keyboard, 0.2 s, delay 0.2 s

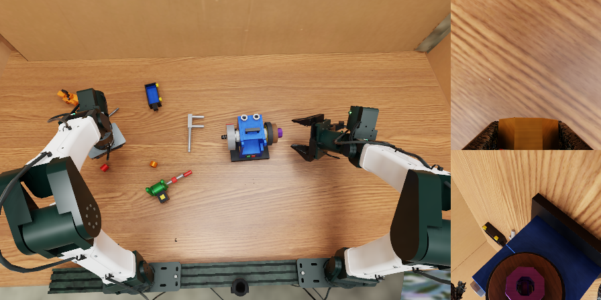R 214 689 323, -70 54 46, 7 69 -72, 72. L -362 730 295, -32 94 14, 79 19 58, 29. Camera 785, 1 93 37, 100 -1 0

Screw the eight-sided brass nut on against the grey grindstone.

R> a5 r3 s8 i5 j1 L> d19 f5 w3 k3 e7 l3 x29
